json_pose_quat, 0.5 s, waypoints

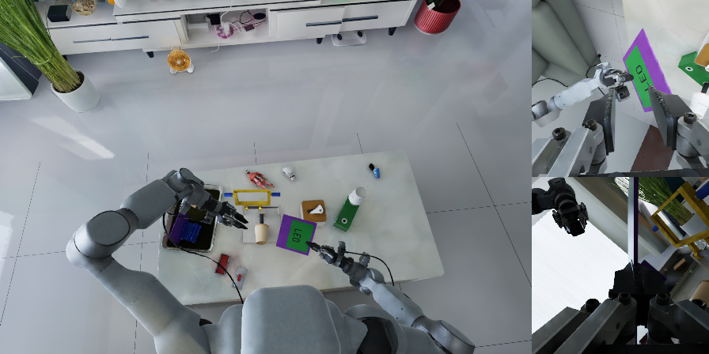R 313 -153 268, 52 84 13, 60 -25 -76, 3. L 375 93 386, -37 -75 -55, 86 -5 -51, 27. Camera 69 29 1474, 42 -2 -91, -7 -100 -1
{"right": {"position": [0.313, -0.153, 0.268], "rotation": [0.609, -0.657, -0.046, -0.442], "gripper": 0.003}, "left": {"position": [0.375, 0.093, 0.386], "rotation": [0.110, 0.559, 0.680, -0.462], "gripper": 0.027}}

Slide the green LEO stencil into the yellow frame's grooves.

{"right": {"position": [0.354, -0.089, 0.341], "rotation": [0.608, -0.647, -0.264, -0.376], "gripper": 0.000}, "left": {"rotation": [0.110, 0.558, 0.680, -0.462]}}
